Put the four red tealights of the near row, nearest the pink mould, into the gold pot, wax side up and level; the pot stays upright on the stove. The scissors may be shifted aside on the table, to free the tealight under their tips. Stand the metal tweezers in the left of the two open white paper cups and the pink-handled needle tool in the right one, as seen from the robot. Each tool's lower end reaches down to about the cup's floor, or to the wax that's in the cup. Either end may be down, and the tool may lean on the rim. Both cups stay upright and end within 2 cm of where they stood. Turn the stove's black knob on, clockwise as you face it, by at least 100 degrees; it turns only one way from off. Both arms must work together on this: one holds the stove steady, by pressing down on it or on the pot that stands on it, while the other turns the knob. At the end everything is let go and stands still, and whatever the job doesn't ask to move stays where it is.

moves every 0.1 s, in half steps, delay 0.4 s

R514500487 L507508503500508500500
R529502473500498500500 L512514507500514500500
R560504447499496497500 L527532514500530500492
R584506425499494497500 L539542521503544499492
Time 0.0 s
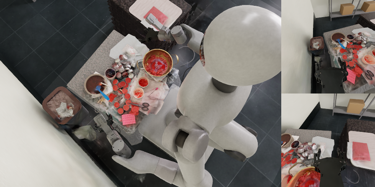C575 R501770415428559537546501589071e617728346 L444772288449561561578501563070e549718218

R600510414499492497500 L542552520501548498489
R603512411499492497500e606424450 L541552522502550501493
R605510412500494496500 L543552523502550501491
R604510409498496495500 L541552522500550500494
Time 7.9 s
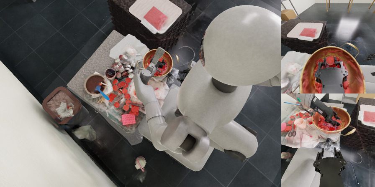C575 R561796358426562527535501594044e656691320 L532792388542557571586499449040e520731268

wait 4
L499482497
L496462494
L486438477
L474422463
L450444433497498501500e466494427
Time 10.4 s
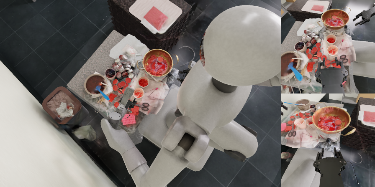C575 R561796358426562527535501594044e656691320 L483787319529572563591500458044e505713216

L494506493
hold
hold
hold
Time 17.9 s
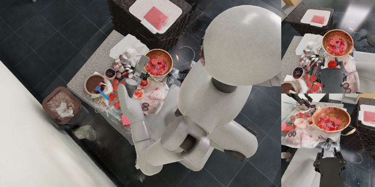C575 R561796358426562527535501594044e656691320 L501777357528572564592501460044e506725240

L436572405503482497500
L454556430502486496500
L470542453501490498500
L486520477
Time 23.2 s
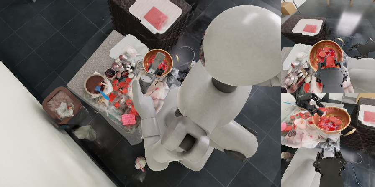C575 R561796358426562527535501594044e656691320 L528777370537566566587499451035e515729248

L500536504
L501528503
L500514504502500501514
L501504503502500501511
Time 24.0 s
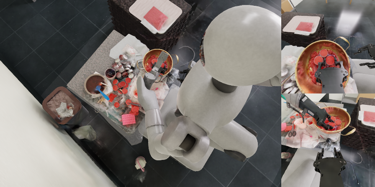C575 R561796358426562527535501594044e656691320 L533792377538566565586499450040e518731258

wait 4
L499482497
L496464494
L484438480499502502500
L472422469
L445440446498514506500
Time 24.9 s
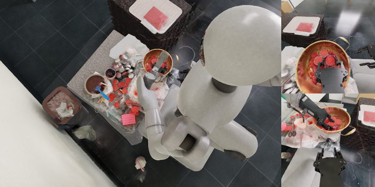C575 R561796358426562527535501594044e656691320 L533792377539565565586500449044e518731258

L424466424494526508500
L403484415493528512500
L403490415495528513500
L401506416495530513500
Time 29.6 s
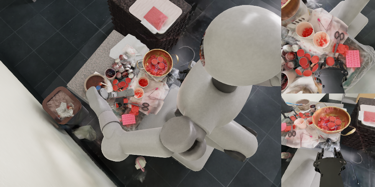C575 R561796358426562527535501594044e656691320 L476804321550586508518499402034e475704259

L494496498
L497496501
L498498504
L498498504
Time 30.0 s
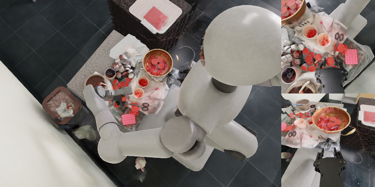C575 R561796358426562527535501594044e656691320 L474798322550586509519500402034e473701258

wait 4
R493502501499506497500 L502478505500494500490
R486506503497512497500 L505458509500490500490
R477504503494516498500 L530440532502476501490
R476506505493520497500 L555432554502462501490
R473506506493520497500e488518502 L584438568503458499490e496486464
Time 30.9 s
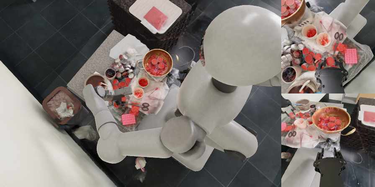C575 R561796358427562527536501593044e655691320 L474797322550586509519499402034e472699257

R473506506491520496500e493520512 L597450574500456500490e502500481
R472506505493516497500 L600456575500458500490
R472504505493518497500 L604458581503456499490
R476504505493516497500 L604472588503462499490
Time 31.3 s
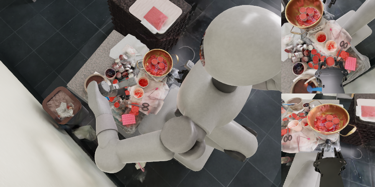C575 R558798359433566534547503588044e652694316 L482785331546587521542500409034e471697250

R479504504494514498500e494520515 L603482594502468496490
R488502503498508499500e506516531 L598496596502468496490
R490498498 L596504597503468497490e580580571
L571536567502480496490e575564554
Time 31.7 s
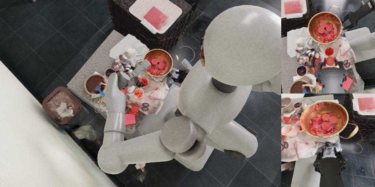C575 R553800360440570538558506581044e649698316 L500777348534587535570500429034e474701250

L547564542500492496490
Re509504525 L519568517
Re512504529 L513558505
L503544499
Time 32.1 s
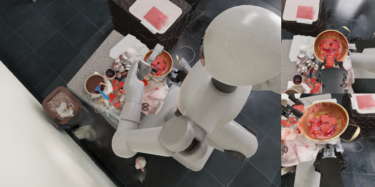C575 R551800361442571540562507578044e649700319 L518778368526587543585501447034e484714262

L503532497
L503516499500500500514
L503506499500500500511
L502502501500500500507
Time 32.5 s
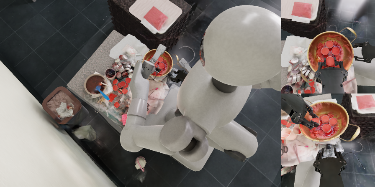C575 R551800361442571540562507578044e650700321 L522789372526586543586500449034e491719267

hold
hold
hold
hold
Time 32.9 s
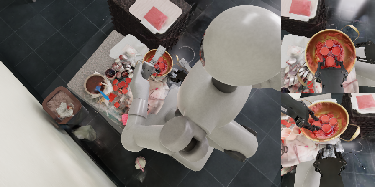C575 R551800361442571540562507578044e650701321 L522792372526587543586500449044e493719267

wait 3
R497504501504500495500 L501504498
R497506503508500491500 L499508497
R490510502513500486500 L498508499
R488512503519502482500 L498506499
R484510502514502487500e478530510 L500506500
R485510500508500491500e488526523 L501506498
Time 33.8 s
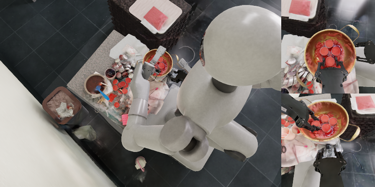C575 R551801361444572541562503578044e649702322 L522793372526587543586500449044e493720267

R488510508504498495500 L501508498
R489512506 L499508497
R496508505 L500508496
R497502501e501504509 L499508493
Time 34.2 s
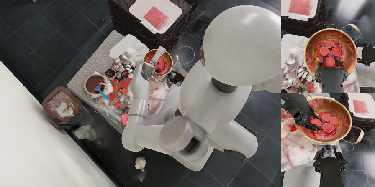C575 R550803362452573549563489577044e645705321 L522794372526586543586500449044e493720268

Re502502510 L499508493
L499508493
L499508493
L499508493
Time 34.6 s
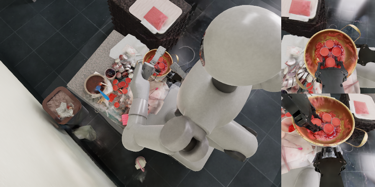C575 R548805363453573550562486577044e644708323 L522794372526586544586500449044e493720268

L499508493
L499508493
L499508493
L499508493
L499508493
L499508493
L499508493
L499506493
L499506493
L499504493
L499502493
L499504493
L498504495
L500504496
L500504496
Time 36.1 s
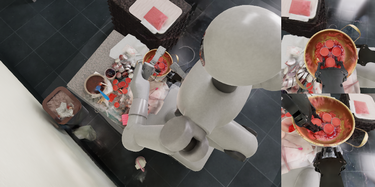C575 R548805363453573550562486577044e644709324 L522794372526586544586500449044e493720268

L500504496
L500502496
L500502496
L499502497
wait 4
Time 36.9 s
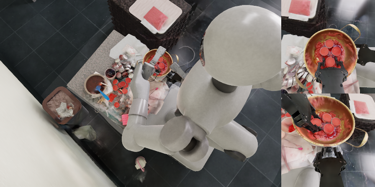C575 R548805363453573550562486577044e644709324 L522794372526586543586500449044e493720268

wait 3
L499504497
L499506497
L499506497
L499506497
L499506497
L499506497
L499506497
L499506497
L499506497
L499506497
L499506497
L499506497
L499506497
L499506497
L499506497
R500500500500500500476 L499506497
R500500500500500500476 L499506497
R500500500500500500485 L499506497
R500500500500498500491 L499506497
R500500500500498500491 L499506497
R500500500500500500491 L499506497
R500500500493500506490 L499506497
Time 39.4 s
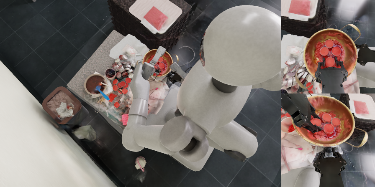C575 R548805363453573550562486577030e644709324 L522794372526586543586500449044e493720268

R500500500487500514490 L499506497
R500500500477500523490 L499506497
R502500501470500531490 L499506497
R502500501469498532490 L499506497
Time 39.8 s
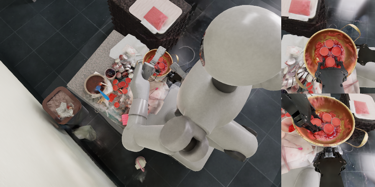C575 R548805363453573550562488577030e645708325 L522794372526586543586500449044e493720268

R502500501471498531490 L499506497
R502500501471498531490 L499506497
R502502501470498531490 L499506497
R502502501470498531490 L499506497
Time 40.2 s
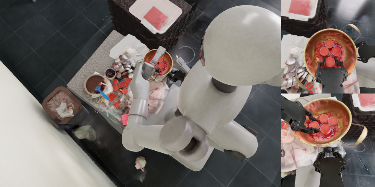C575 R548804363439571537563514577030e649706329 L522794372526586543586500449044e493720268

R502502501471498531490 L499506497
R502502501471500533490 L499506497
R502502501471500531490 L499506497
R500502500476498525490 L499506497
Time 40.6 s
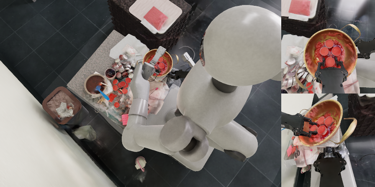C575 R548804363423561521555545570030e651705335 L522794372526586543586500449044e493720268

R500502500483498519490 L499506497
R500502500492498508514 L499506497
R500500500497500501507 L499506497
L499506497
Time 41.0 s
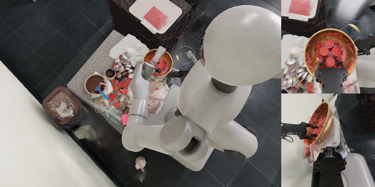C575 R548804363412546511543569558030e649708338 L522794372526586543586500449044e493720268

L499506497
L499506497
L499506497
L499506497
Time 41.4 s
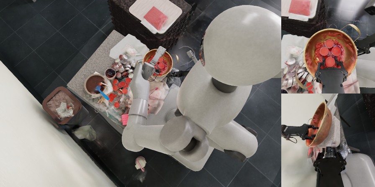C575 R548804363408540506537576553037e647710340 L522794372526586543586500449044e493720268

R508498501504500495504 L499506497
R515494500508500492500 L499506497
R514492497514500487505 L499506497
R510494498518500484500 L499506497
R502492494525500476500 L499506497
R501492494534500467500 L499506497
